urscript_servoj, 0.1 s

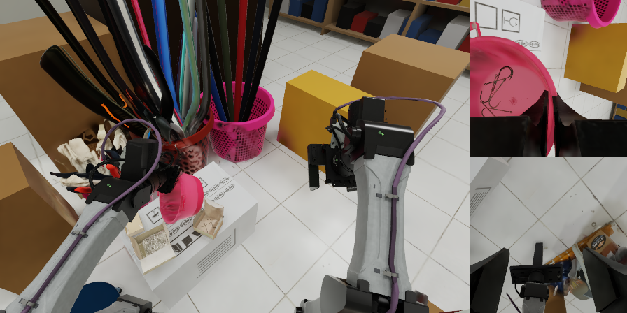R joints -11 85 111 -87 -4 -9, 271 -266 313, 48 -2 -88, -3 -100 1, 87. L joints -12 66 67 -38 -11 -73, 339 143 267, 81 1 -59, 54 -41 73, 4. Camera -96 -39 796, 69 3 -72, 3 -100 0
servoj([-0.1972, 1.4768, 1.9293, -1.5252, -0.0781, -0.1548]) # right
rq_move(0) # right
servoj([-0.2180, 1.1500, 1.1614, -0.6565, -0.1859, -1.2779]) # left
rq_move(242) # left

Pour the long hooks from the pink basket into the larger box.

servoj([-0.1023, 1.0085, 1.0243, -0.5558, 0.0284, -1.3270]) # left
rq_move(255) # left
